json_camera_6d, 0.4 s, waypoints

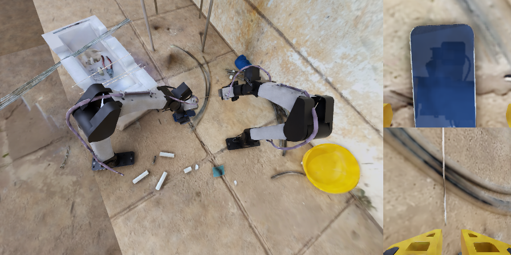R 186 -208 735, -61 -11 79, -21 -93 -29, 13. L -44 -85 724, 26 18 95, 34 90 -26, 86. Camera 702, 9 -30 -95
{"right": {"position": [0.186, -0.208, 0.735], "rotation": [-0.766, 0.341, -0.545, -0.207, -0.934, -0.292], "gripper": 0.013}, "left": {"position": [-0.044, -0.085, 0.724], "rotation": [0.905, -0.387, -0.179, 0.335, 0.905, -0.263], "gripper": 0.086}}

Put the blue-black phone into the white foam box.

{"right": {"position": [0.190, -0.215, 0.700], "rotation": [-0.751, 0.369, -0.548, -0.207, -0.919, -0.335], "gripper": 0.014}, "left": {"position": [-0.046, -0.081, 0.743], "rotation": [0.908, -0.394, -0.146, 0.350, 0.901, -0.256], "gripper": 0.086}}
